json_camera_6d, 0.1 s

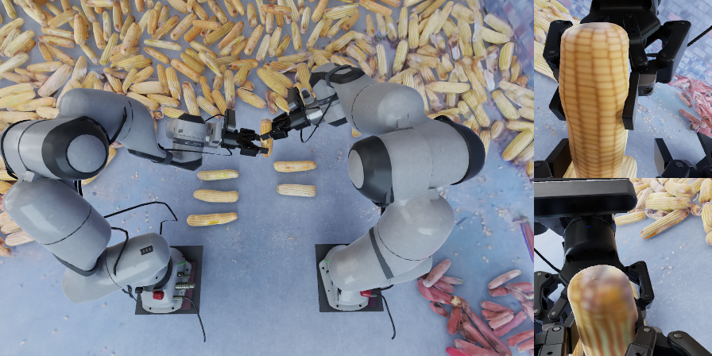R -7 -166 996, -87 31 38, 9 -66 75, 47. L -3 -125 1019, 96 14 25, 10 66 -74, 75. Camera 1165, 0 -32 -95
{"right": {"position": [-0.007, -0.166, 0.996], "rotation": [-0.476, -0.687, -0.548, 0.091, -0.659, 0.747], "gripper": 0.047}, "left": {"position": [-0.003, -0.125, 1.019], "rotation": [0.267, -0.738, -0.619, 0.099, 0.660, -0.744], "gripper": 0.075}}

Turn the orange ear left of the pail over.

{"right": {"position": [-0.007, -0.165, 0.996], "rotation": [-0.477, -0.689, -0.546, 0.093, -0.657, 0.748], "gripper": 0.006}, "left": {"position": [-0.001, -0.131, 1.024], "rotation": [0.245, -0.746, -0.619, 0.117, 0.657, -0.745], "gripper": 0.035}}
